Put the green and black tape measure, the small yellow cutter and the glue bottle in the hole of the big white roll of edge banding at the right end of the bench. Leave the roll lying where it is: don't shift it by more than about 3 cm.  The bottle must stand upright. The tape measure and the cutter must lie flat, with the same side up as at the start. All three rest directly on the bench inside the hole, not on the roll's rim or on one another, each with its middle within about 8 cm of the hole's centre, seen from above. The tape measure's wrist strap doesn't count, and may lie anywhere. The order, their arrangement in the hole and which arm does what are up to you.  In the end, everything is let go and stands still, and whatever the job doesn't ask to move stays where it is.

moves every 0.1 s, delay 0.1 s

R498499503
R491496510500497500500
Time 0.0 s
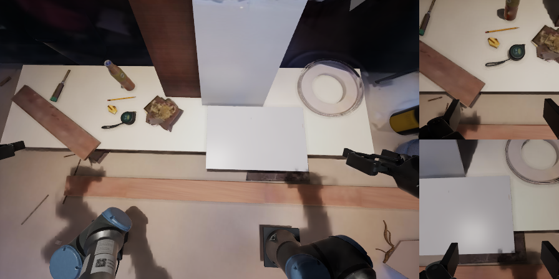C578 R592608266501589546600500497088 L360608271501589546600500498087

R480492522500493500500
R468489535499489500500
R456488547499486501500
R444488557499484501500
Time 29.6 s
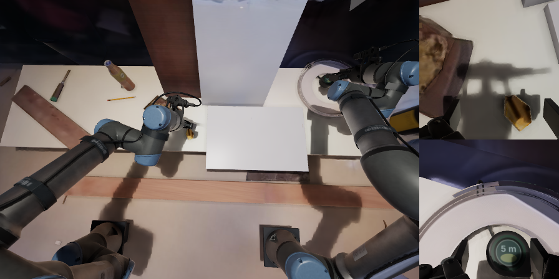C578 R646689374481582554595500533068 L461691313508596526596499474087

L463504548514493495500
L456502550516492495500
L450500550517492496500
L444497548518492496500
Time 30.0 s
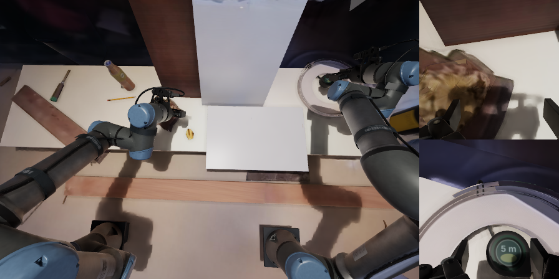C578 R646689374481582554595500533068 L448692330511589544598497482087

L439494545519492496500
L435492540519491497500
L432490534519491498500
L432488527519491500500
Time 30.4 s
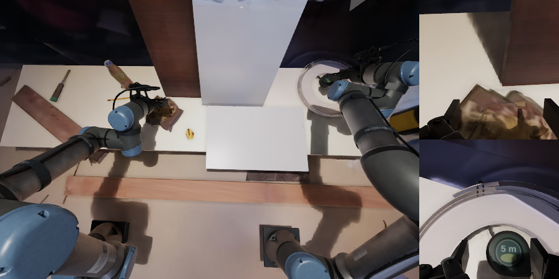C578 R646689374481582554595500533068 L426689346509575565600496492087

L433486520519492501500
L437486514518492501500
L441485509516493501500
L447486504514493502500
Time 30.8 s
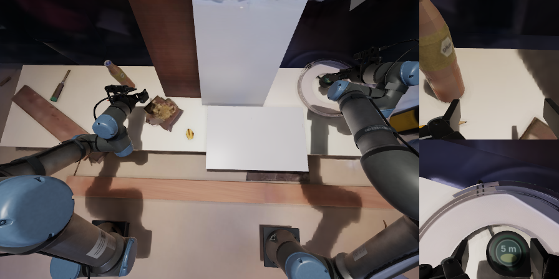C578 R646689374481582554595500533068 L402684353500558582600498501087

L454487500512494502500
L463490498510495502500
L472493498507496502500
L483496498504498501500
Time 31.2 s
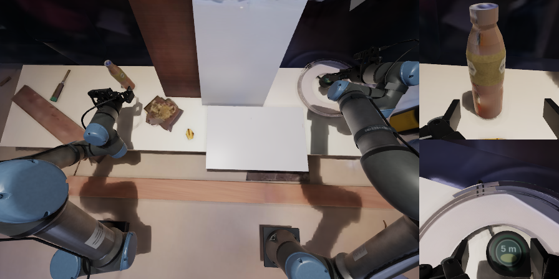C578 R646689374481582554595500533068 L386679354493545589600499508087

L492499499
L498500499
hold
hold
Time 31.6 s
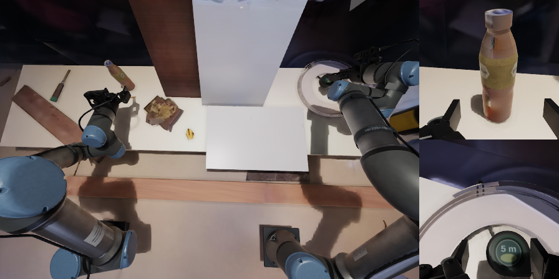C578 R646689374481582554595500533068 L383678354492543590600500509087

hold
L500502505
L500503511
L500504516
L499504516
L499504516
L499503517
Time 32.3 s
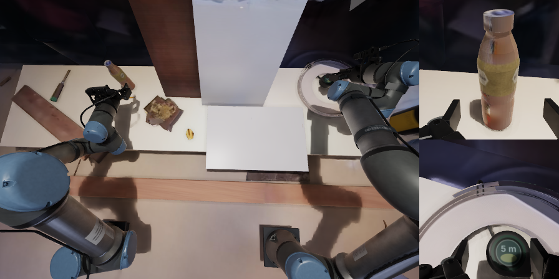C578 R646689374481582554595500533068 L383679359492543590600500509087

L499503517
L499504516
L498504516
L499504516
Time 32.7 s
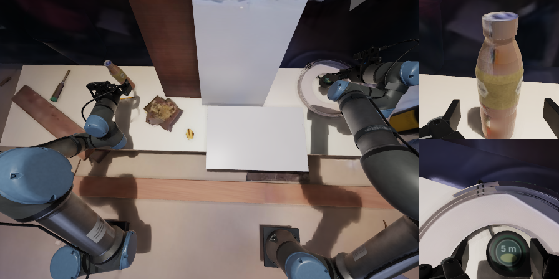C578 R646689374481582554595500533068 L382680364492543590600500509087

L498504517
L499504516
L499504516
L499504516
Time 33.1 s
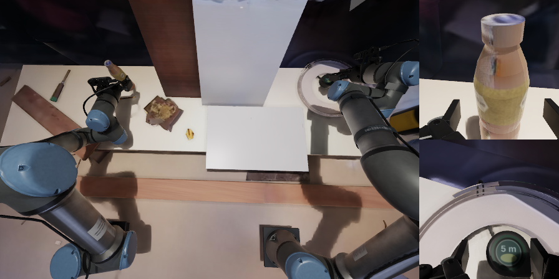C578 R646689374481582554595500533068 L382681370492543590600500509087

L499504514
L499503512
L499502507500500500460
L499501505500500500460
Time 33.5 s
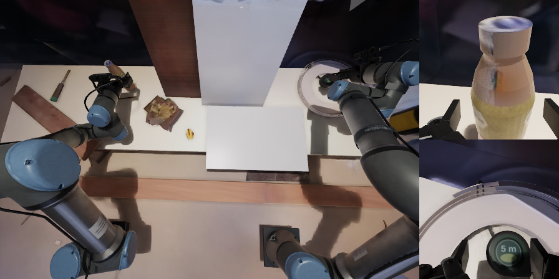C578 R646689374481582554595500533068 L381682375492543590600500509086

L500501501500500500460
L500501501500500500460
L500501500500500500460
L500501500500500500460
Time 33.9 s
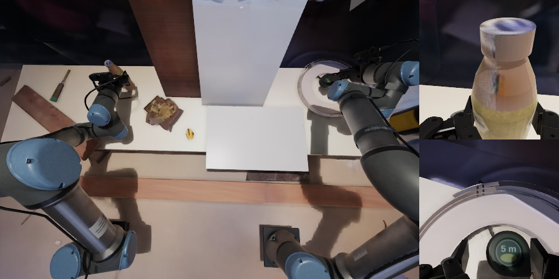C578 R646689374481582554595500533068 L381682376492542590600500509057

L500501500500500500460
hold
L500486500
L500471500
L507452496
